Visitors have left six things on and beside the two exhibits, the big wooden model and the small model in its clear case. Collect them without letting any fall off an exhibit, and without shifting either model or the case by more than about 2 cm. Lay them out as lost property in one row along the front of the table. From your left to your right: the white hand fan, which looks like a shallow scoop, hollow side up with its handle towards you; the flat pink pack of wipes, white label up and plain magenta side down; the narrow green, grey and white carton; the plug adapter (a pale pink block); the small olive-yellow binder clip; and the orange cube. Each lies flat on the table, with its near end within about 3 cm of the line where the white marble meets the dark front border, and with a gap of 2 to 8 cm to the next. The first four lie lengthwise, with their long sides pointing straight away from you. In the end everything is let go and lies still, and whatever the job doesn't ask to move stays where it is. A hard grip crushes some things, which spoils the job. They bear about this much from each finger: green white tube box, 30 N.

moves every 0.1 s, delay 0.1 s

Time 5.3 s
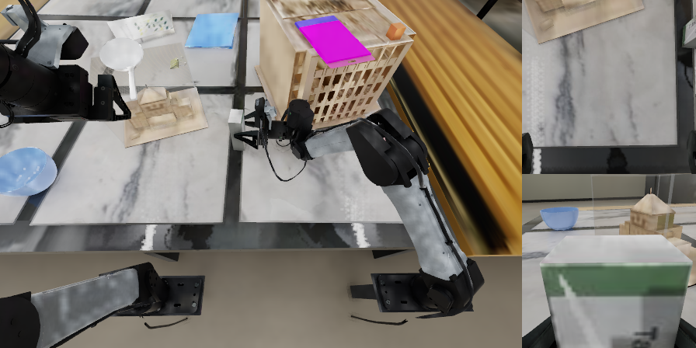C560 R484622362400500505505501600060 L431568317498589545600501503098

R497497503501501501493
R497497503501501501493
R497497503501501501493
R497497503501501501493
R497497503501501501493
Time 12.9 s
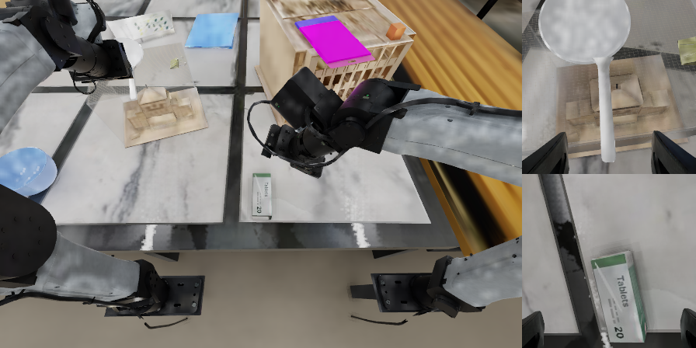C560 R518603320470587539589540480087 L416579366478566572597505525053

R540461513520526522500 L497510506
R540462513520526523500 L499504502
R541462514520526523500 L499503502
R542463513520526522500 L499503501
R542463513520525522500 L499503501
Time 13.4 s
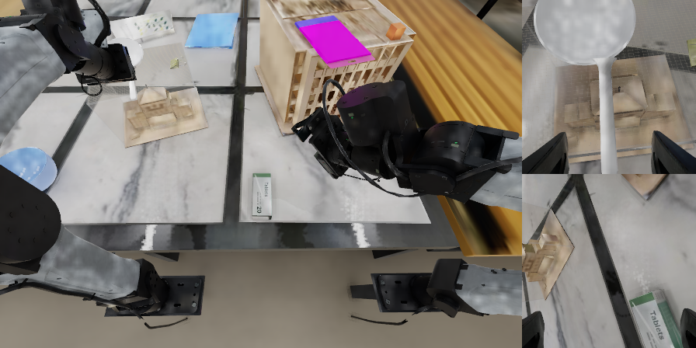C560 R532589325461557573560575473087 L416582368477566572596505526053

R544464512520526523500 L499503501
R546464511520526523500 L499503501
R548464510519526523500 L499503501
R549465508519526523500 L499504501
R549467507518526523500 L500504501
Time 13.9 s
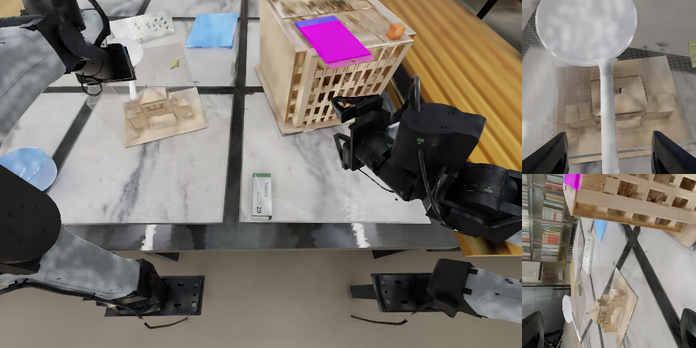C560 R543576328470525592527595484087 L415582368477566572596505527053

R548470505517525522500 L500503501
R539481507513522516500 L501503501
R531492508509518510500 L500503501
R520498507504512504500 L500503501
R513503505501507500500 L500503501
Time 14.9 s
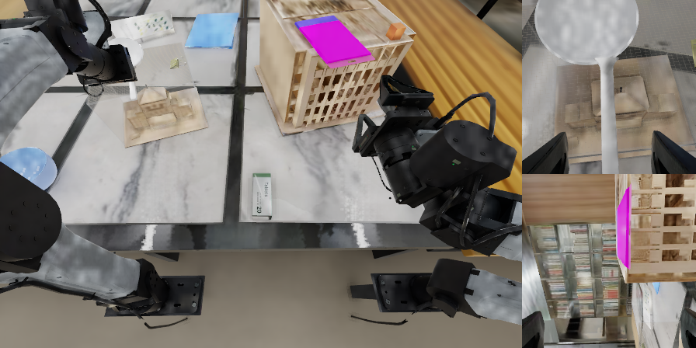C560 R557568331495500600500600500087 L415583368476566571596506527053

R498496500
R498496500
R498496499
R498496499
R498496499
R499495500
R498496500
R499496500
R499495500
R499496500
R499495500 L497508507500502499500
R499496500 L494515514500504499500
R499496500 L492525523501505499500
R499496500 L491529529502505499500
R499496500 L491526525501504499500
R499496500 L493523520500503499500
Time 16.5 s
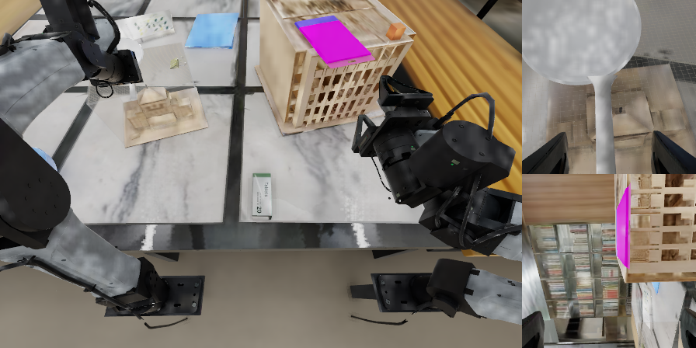C560 R557568331495500600500600500087 L413592378478564573597505525053

R499496500 L494514516
R499496500 L494507514
R499497500 L495502508
R499496500 L496503505
R499496500 L496503503499502500492
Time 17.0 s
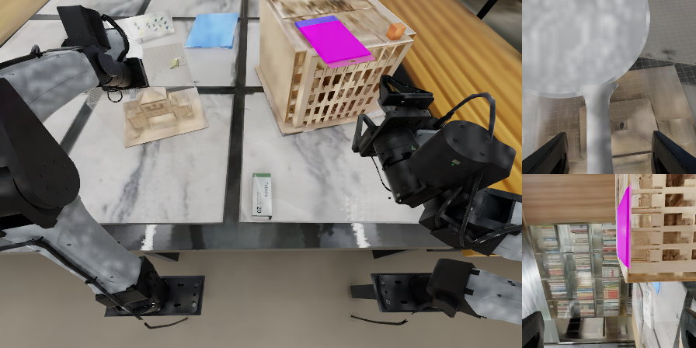C560 R557568331495499600500600501087 L412597382478563574597504525053

R499497500 L496502502499502500492
R499497500 L497500499497500500484
R499497500 L498497496495499500484
R499497500 L497497497496499500484
R499497500 L497497500498499501484
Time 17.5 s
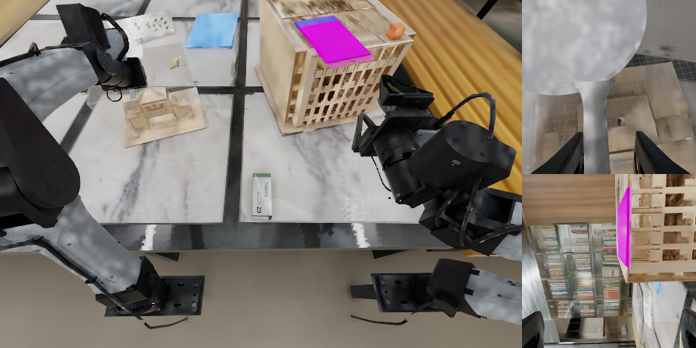C560 R557568331495499600499600501087 L413597382479566573597504524027

R499497500 L496497501499499501484
R499497500 L496497501499499501487
R499497500 L496497501500499501490
R500497500 L497497501500500501490
R500497500 L496497501499500501495
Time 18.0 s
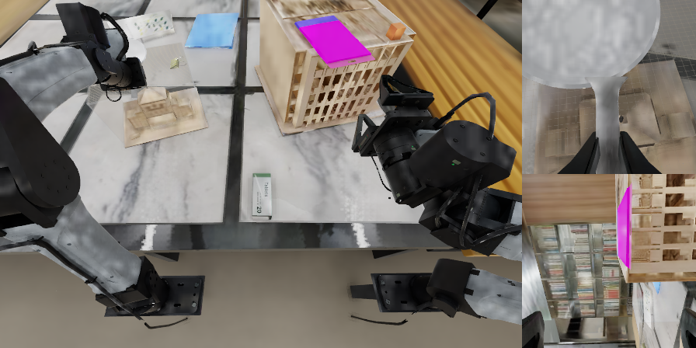C560 R557568331495499600499600501087 L413597381479566572597504525013

R500497500 L496497501499500501495
R499497500 L497497502500500500494
R500497500 L497497502
R500497500 L497497501
R500497500 L498497502
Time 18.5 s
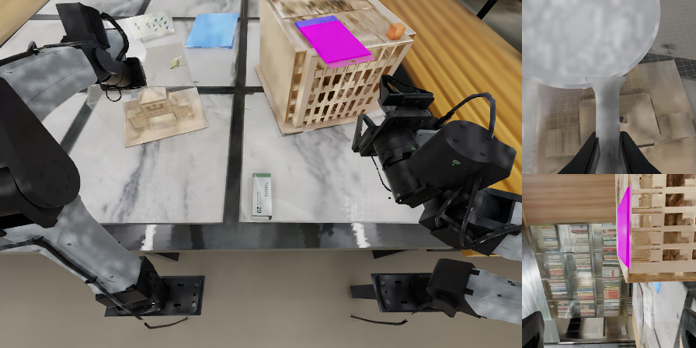C560 R557568331495499600499600501087 L413597381479566572597504525013

R500497500 L498497502
R500497500 L498497502
R500497500 L498497502
R499497500 L498487501
R499497500 L498477501
R500497500 L499460499502501501490
R500497500 L500445498505503501490
R500497500 L500448475506506501490
R499497500 L501456452505509501490
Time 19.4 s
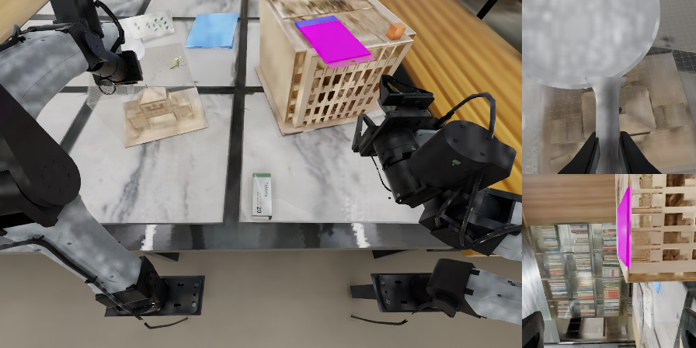C560 R557568331495499600499600501087 L413591379480570569597504524013

R499497500 L502462429505511501490
R500497500 L504464422506513501490
R500497500 L509472422505515501490
R500497500 L512480423505517500490
R500497500 L515487425505518500490
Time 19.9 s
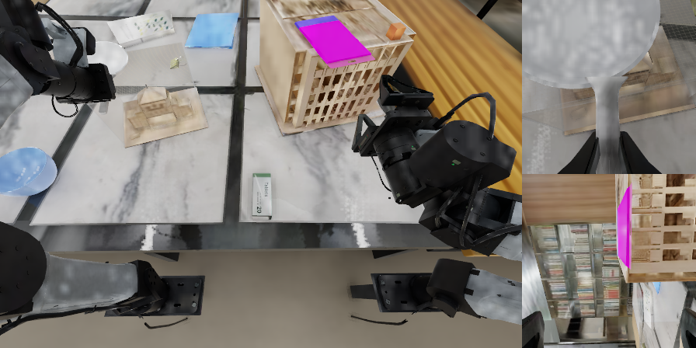C560 R557568331495499600499600501087 L413584350486570570599504516013

R500497500 L517490425505519501490
R500497500 L521497428506520501490
R499498500 L523503431508521501490
L523522447509522502490
L523537463511524503490
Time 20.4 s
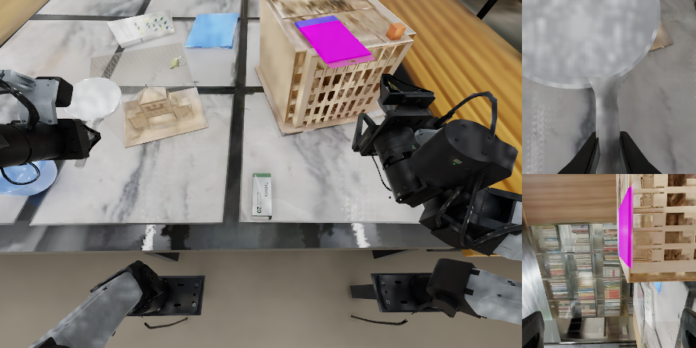C560 R557568331495499600499600501087 L416588318497570571600502502013

L521556482509523501490
L517566494508520499490
L520567499507518498490
L523568499505516498490
L523563497505513498490
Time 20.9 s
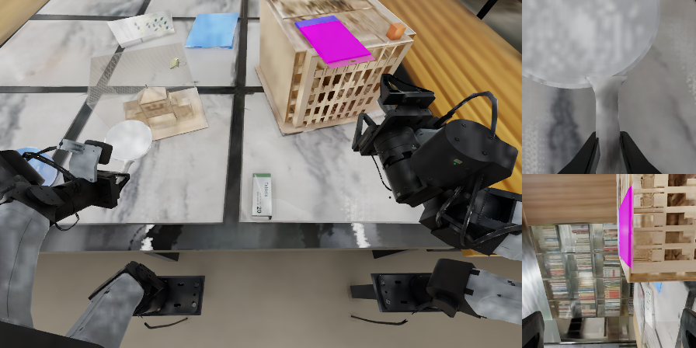C560 R557567331495499600499600501087 L420616312511567573598503483013

L522560496504511498490
L519546496503509497490
L516534496502507497490
L511519500504505498490
L509512501504504498490
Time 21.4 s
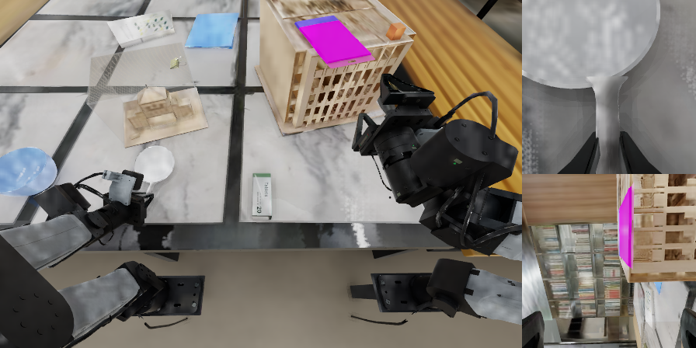C560 R557567331495499600499600501087 L424641310516567573597504476013

L509507500504504497490
L509504500504504497490
L509502499502504497490
L510502497501503497490
L504500499501501499490
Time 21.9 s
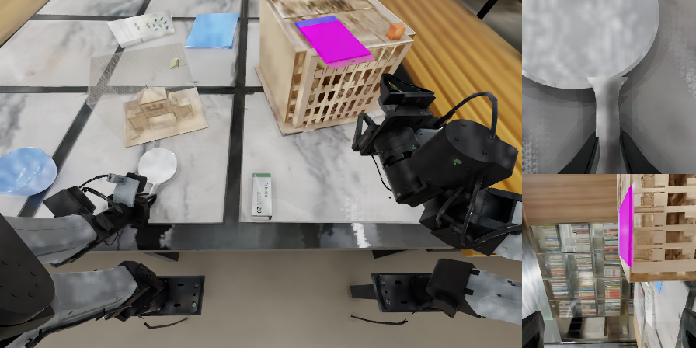C560 R556567331495499600499600501087 L424642312516564575597504475013

L499498501
L500498501
L500498501
L501498501
L501498501
L501498501
L501498501
L501498501
L501498501
L501498500
L500498500
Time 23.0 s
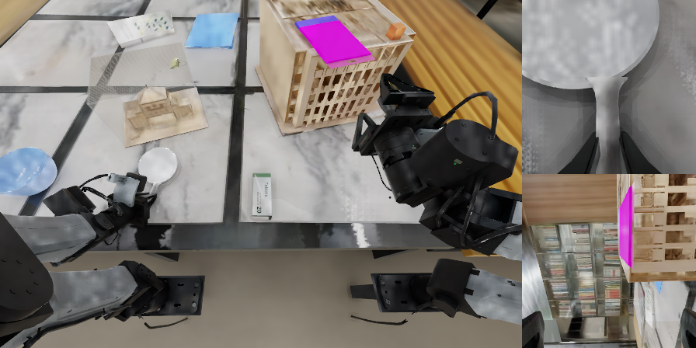C560 R556567331495499600499600501087 L424642312517564575597504474013

L500498500
L500498501
L499498501
L499498501
R500500500500500500495 L499498501501499500540
R500500500500500500495 L499498501500499500540
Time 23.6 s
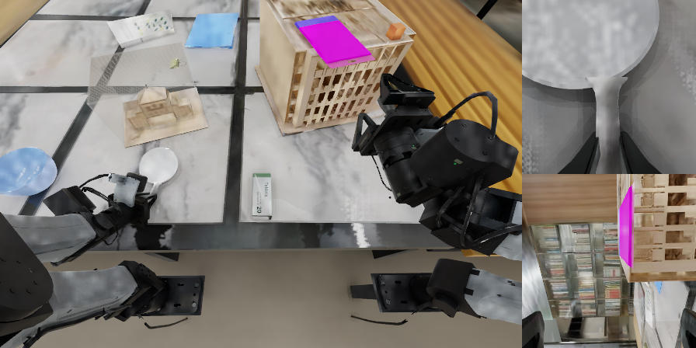C560 R556567331495499600499600501085 L424643312518564574596504473027

R500500500500500500493 L499498501501499500536
R500500500500500500493 L499497501501499501511
R501500500500500500493 L499497501501499501505
R500500500500500500495 L498497501
L498497501
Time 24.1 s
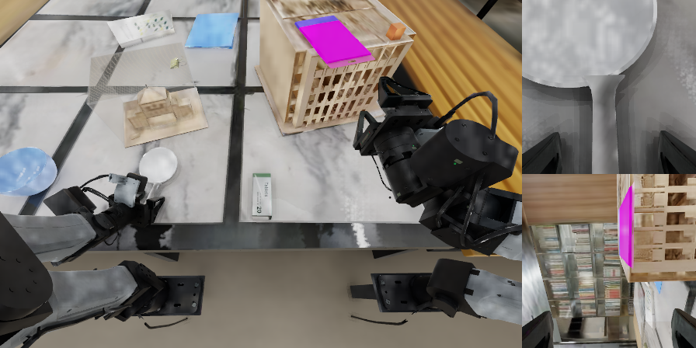C560 R556567331495499600499600501074 L424643312519565574596503473062

L498497501
L498497501
L498497501
R502504512500500500495 L494486503503499502500
R503508524500501500495 L490476504505499504500
R500515539499500499493 L488467503505499505500
R498519549499499498493 L487462503506500505500
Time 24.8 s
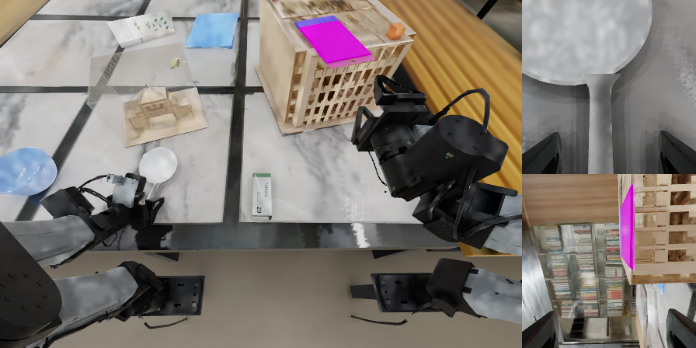C560 R556569337497498600498600502066 L424639310518565574597502475062

R496519550499498499493 L485448504506501505500
R495517548499497499493 L483436506506503505500
R496510539499497499493 L479426521508506504500
R498505533499497499493 L476424533509508503500
R500501520500498500493 L477425540509509502500
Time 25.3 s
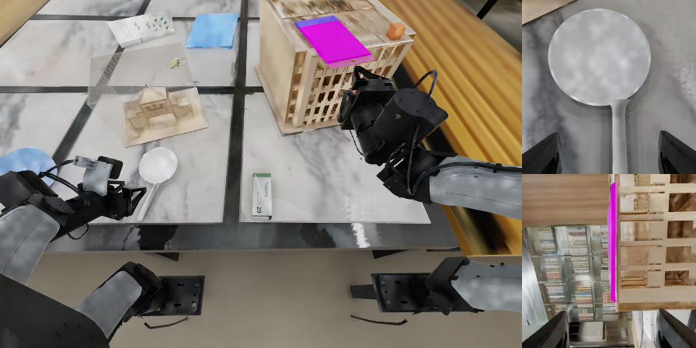C560 R554575356495499600500600501053 L418617313518565573597502474062

R502500511500499500493 L479427542508510501500
R504502504500499500493 L480428545508510501500
R505502504500500500495 L482429549508510500500
R506502503 L485430551508509499500
R506504503 L487431553508509498500
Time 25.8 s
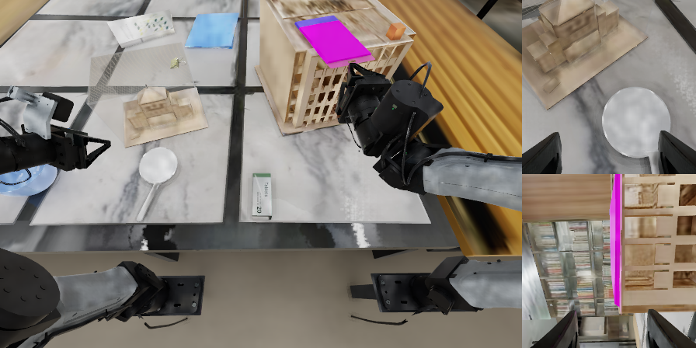C560 R553574357493498600499600502044 L408593328525562574594502466062

R506504503 L491433553508509497500
R506504503 L494436553508509496500
R506504503 L500444548508509496500
R507504503 L504450545508509496500
R505504503 L507461535506508496500
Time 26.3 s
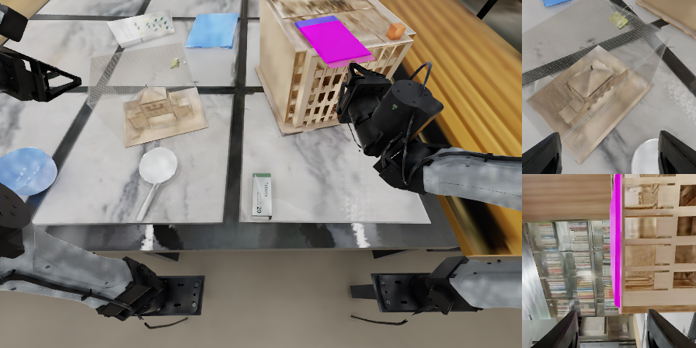C560 R553574358493498600499600502044 L403568348534557575590503457062

R503504502 L508470528505508497500
R502504501 L507483517504505497500
R502503501 L505490511504504498500
R502503501 L502499505503503499500
R503503501 L498504504502502500500
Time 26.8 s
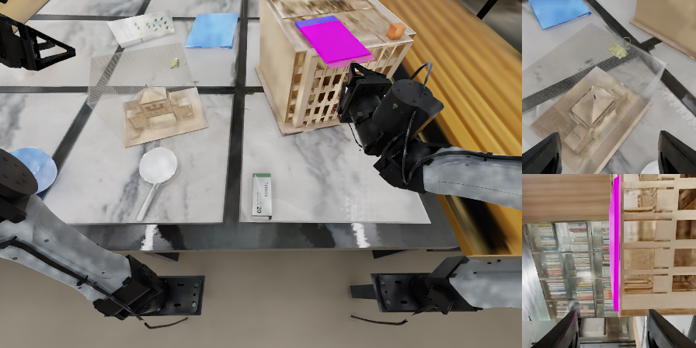C560 R553574358494498600499600502044 L404560356539554574588503452062

R503503501 L499505504
R502503501 L501505504
R502502501 L502506504
R502503501 L502505504
R502503501 L502505503
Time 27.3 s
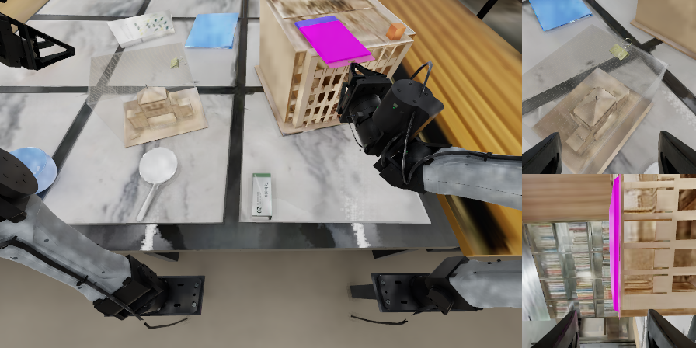C560 R553574358493498600499600502044 L404560356538554575588504452062

R502503501 L502505503
R502503501 L502505503
R502502501 L502505503
R502502500 L502505503
R502502500 L502505503
R501502500 L502505503
R501502500 L502504503
R501502500 L502504503
R501502500 L502504503
R501502500 L502503503
R501502500 L502504503
L502503503
R501502500 L502503503
L502503503
L502503503
R500502499 L502503503
R500502499 L502503503
L501503503
R500503510 L501503502
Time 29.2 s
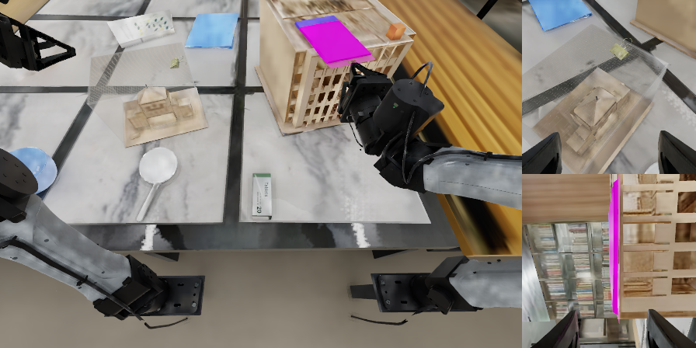C560 R554574358494498600499600501044 L404560356539554575587504452062

R499504521 L501503502
R497503534 L501503502
R495497540 L500503501
R495495537 L500503501
R495496531500498501500 L501502501
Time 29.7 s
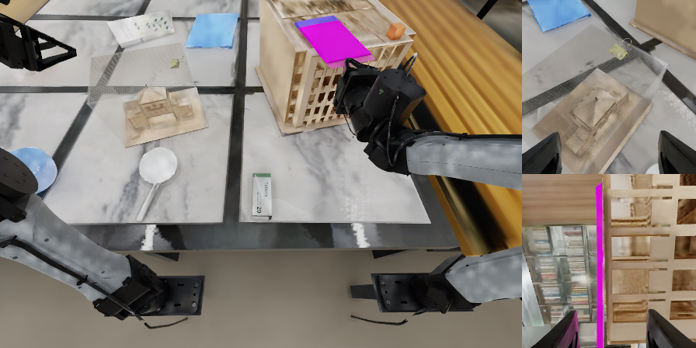C560 R554578370495500600500600500044 L404561356539554575587504451062

R496496523 L501502501
R496495519 L501502501
R497495512501499501491 L501502501
R497496507501499501491 L501502501
R498496503501499501482
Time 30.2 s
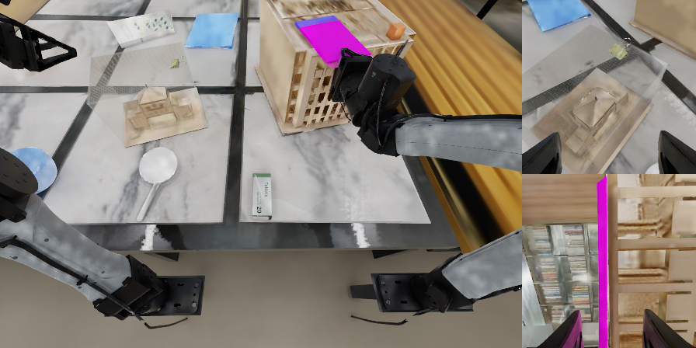C560 R553577378494500600500600500038 L404561356539554575587504451062

R498495502501500501482
R499495502501500501482
R499495502501500501486
R499496502501500501489
R499500502500500500494
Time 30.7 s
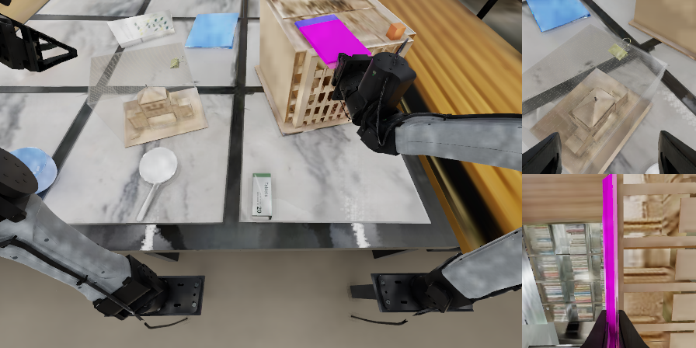C560 R553576378494499600500600501006 L404561356540553575587504451062

R499500501500500500495
R499500501500500500495
R499500501500500500495
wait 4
R501486499
R502472497501500501495
R499458493502501499495
R496445488503502497495
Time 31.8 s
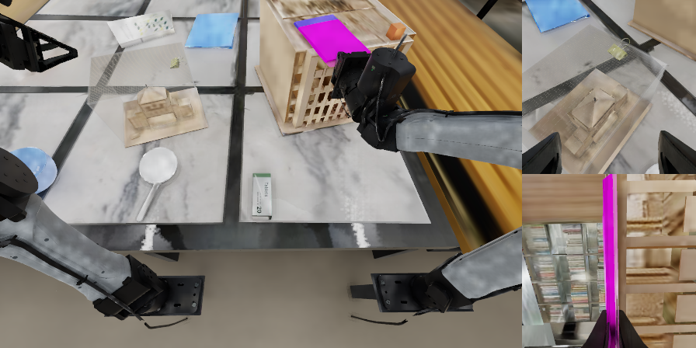C560 R552575379494503600502600497006 L404561357540553575587503451062

R482443478504500488495
R470443469504499480495
R461453461504497472495
R462462460504497468495
R468469460504498465495
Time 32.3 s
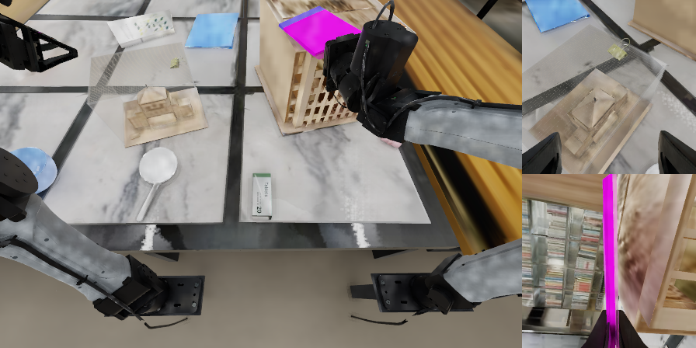C560 R540566372489508599526596495006 L404561357540553575587503451062

R471471460504498465495
R474473460505497465495
R475475462506497465495
R476483465506497464495
R475491469506496463495
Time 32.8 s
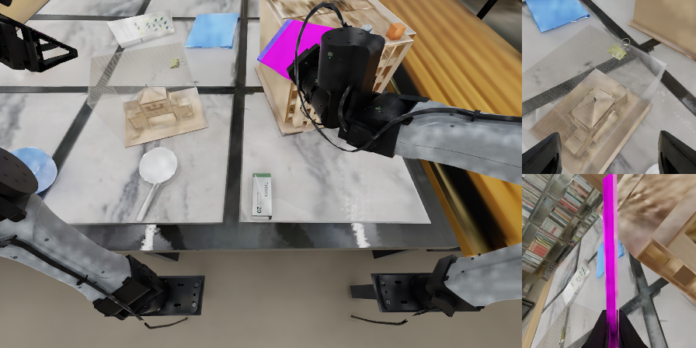C560 R524566358484515597568573500006 L404561357540553575587503451062

R475498473505496462495
R474505476505495462495
R473512478505495462495
R473516478505494461495
R473516478506494462495
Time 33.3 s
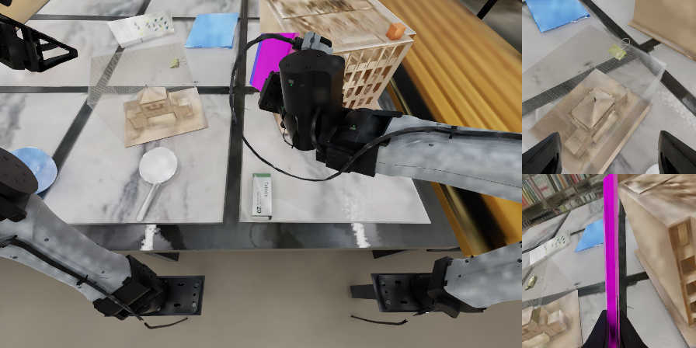C560 R511569348480519596593533513006 L404561357540553575587503451062

R473515478507493462495
R474514477507493463495
R474514477508493463495
R475513475508492464495
R475514475509492464495
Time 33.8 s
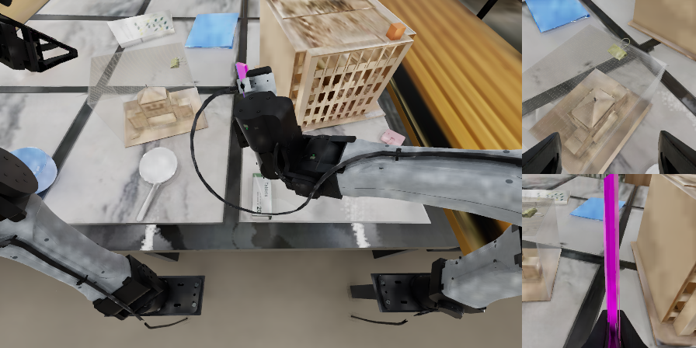C560 R498580339476523594595485527006 L404561357540553575587503451062

R476514474509492464495
R477514473510492465495
R478513472510492465495
R479513471511492465495
R480513470511492466495
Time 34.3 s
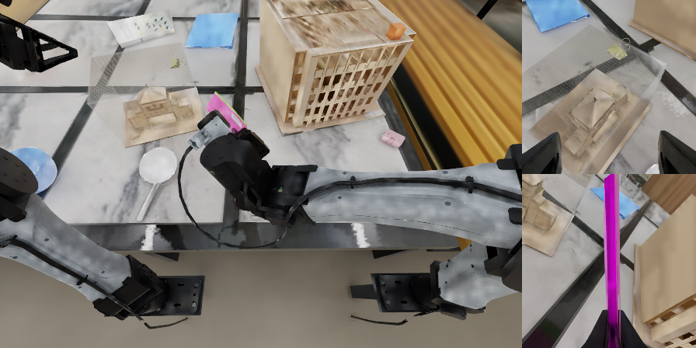C560 R487590329473527593572441538006 L404561357540553575587503451062

R481514470511491466495
R481514469512491466495
R482515469512491466495
R483518468513491466495
R484520467513491466495
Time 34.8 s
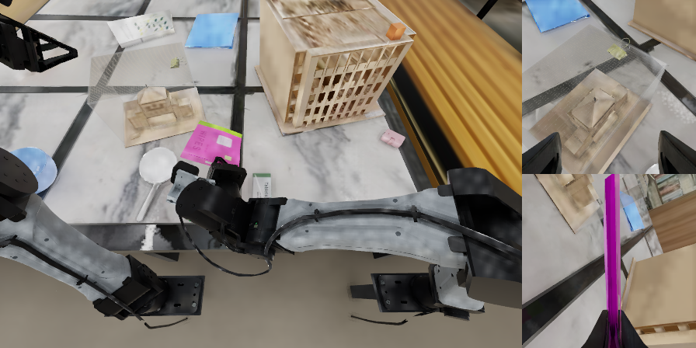C560 R477601316470529591531413538006 L404561357540553575587503451062

R490535469513492467495
R495548471512492468495
R502551480509496476495
R509551489506499483495
R511540495504501490495
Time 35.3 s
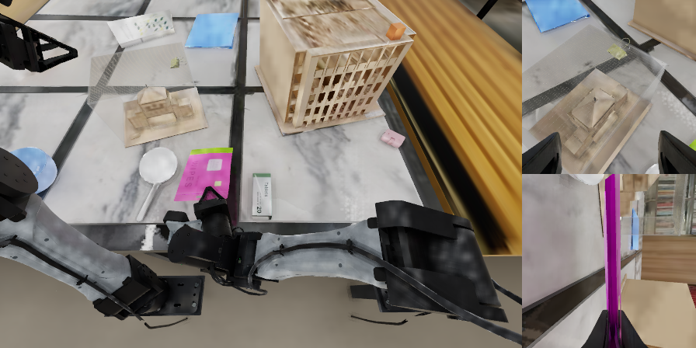C560 R471619306467528590494404528006 L404561357540553575587503451062

R510530497503502495495
R510521497502503497495
R510517497502503497495
R511512497502503498495
R510510497501502498495
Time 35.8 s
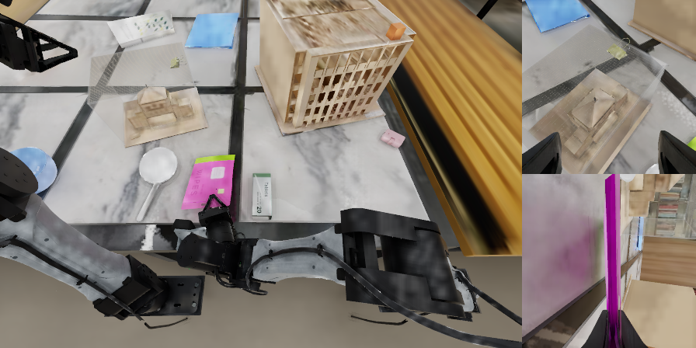C560 R471628306468528590490404526006 L404561357540553575587503451062

R507506499500502499495
R504504501499501501495
R503503500
R502504498
R502503498
R502504498
R502504498
R502503498
R502504498
R502504498
R502504498
R502504498
R502503498
R502503498
R503503498
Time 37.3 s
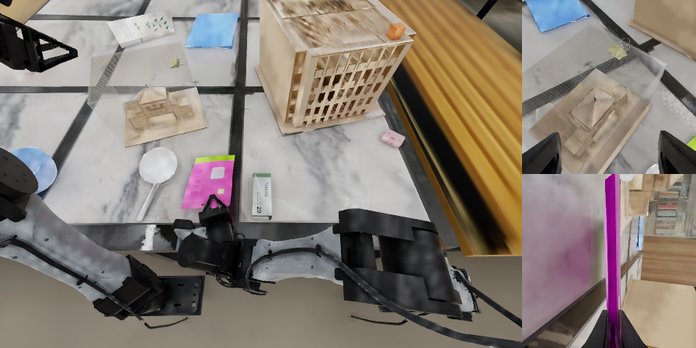C560 R471628306468528590491404526006 L404561357540553575587503451062

R502503498500500500514
R503503498500500499513
R503503498500500499510
R503503498
R503503498
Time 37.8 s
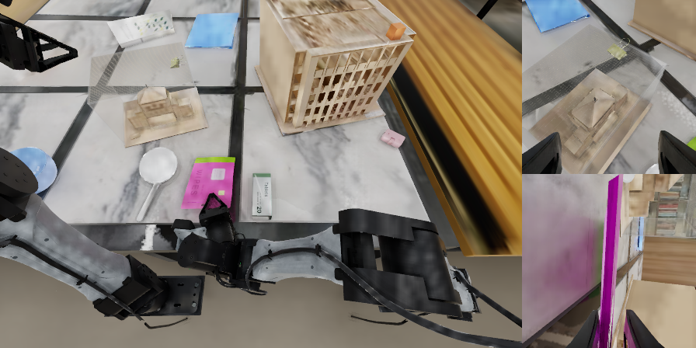C560 R470628306467528590492404527017 L404561357540553575587503451062

R503503498
R499499497498500501500
R495494496496499503500
R495492497494499503507
R493486497493500505507
R494486498491500505506
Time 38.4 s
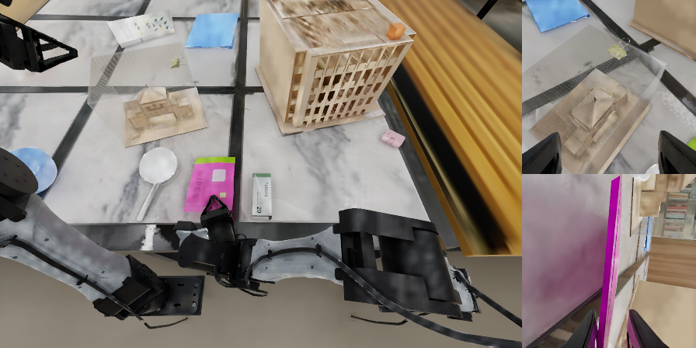C560 R471632305468535588486406532024 L404561357540553575587503451062

R494486499489501506500
R494486499487501507505
R493484500487502508500
R493482501489503508505
R493482501490502508500
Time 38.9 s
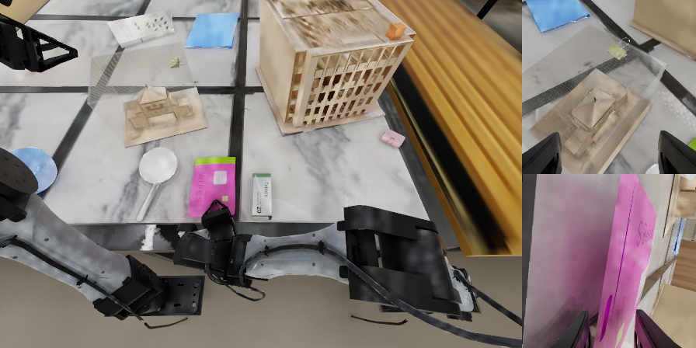C560 R472637303472549582480413545030 L404561357540553575587503451062

R493482501493502508500
R494483502494502507500
R494481503497502507500
R494480503498501506500
R502480493501501504500
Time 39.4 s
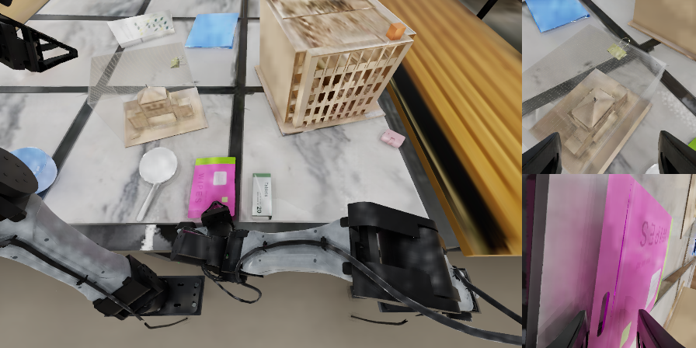C560 R472639302472556578482417553032 L404561357540553575587503451062

R508479482502501502500
R515475471502502502500
R520470463501502503500
R530455465496504506500
R541442473492507508500
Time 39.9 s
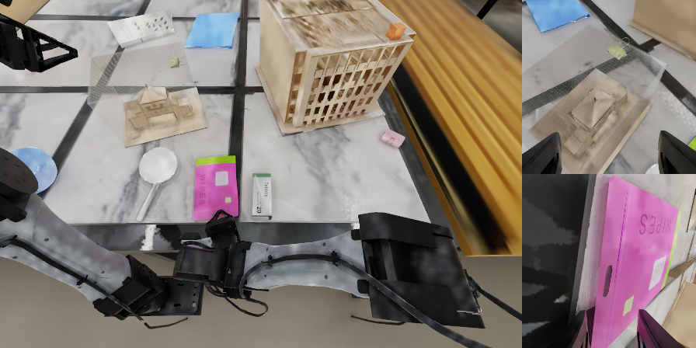C560 R478638294475559577478419555032 L404561357540553575587503451062

R551429489489512511500
R554426499488515514500
R558433501487515513500
R563442504487516511500
R568452509486516509500
